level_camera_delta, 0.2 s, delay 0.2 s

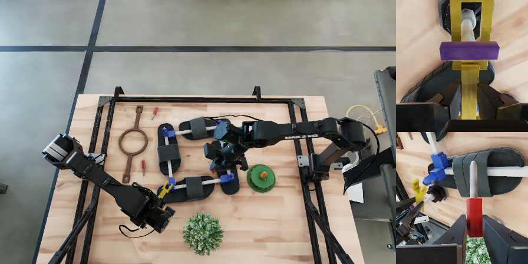R 59 884 268, -56 77 -32, 83 55 -10, 13. L -149 952 167, 15 96 23, -82 -1 57, 14. Camera 1054, 0 90 43, 100 0 0

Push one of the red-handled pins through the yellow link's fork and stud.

R439502442538458530487 L500499499501503500486
